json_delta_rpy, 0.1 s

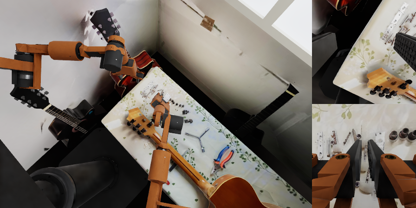R 534 30 21, 42 29 -86, 6 -95 -30, 9. L 464 181 122, 0 0 -100, 56 -83 0, 72. Camera 318 -137 979, 17 17 -97, 70 -71 0

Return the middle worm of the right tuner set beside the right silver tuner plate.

{"right": {"grip": 0.24}, "left": {"grip": 1.00}}
